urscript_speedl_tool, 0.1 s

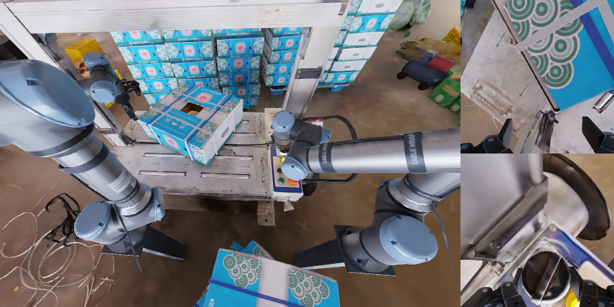R 253 676 525, 27 92 30, 64 6 -77, 62. L -548 564 701, -10 98 17, 52 19 -83, 87. Camera 757, -3 80 60, 100 4 0

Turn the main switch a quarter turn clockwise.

speedl(in_tool([0.000, 0.000, 0.000, 0.00, 0.00, 0.00]), a=5) # right
rq_move(34) # right
speedl(in_tool([0.000, 0.000, 0.000, 0.00, 0.00, 0.00]), a=5) # left
rq_move(0) # left
